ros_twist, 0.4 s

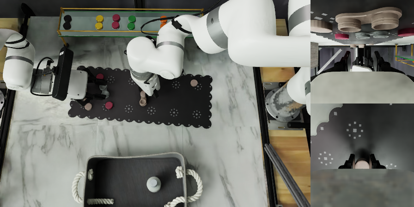R 45 -38 34, 0 0 -100, -73 -69 0, 26. L 41 112 52, -1 -94 -35, 100 -1 0, 45. Camera -340 -81 978, 34 1 -94, 1 -100 -1

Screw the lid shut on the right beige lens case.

right_twist: {linear: {x: 0.004, y: 0.050, z: -0.004}, angular: {x: 0.01, y: 0.01, z: 2.13}}
right_gripper: {position: 0.020}
left_twist: {linear: {x: 0.001, y: 0.001, z: 0.000}, angular: {x: 0.00, y: 0.00, z: 0.00}}
left_gripper: {position: 0.046}
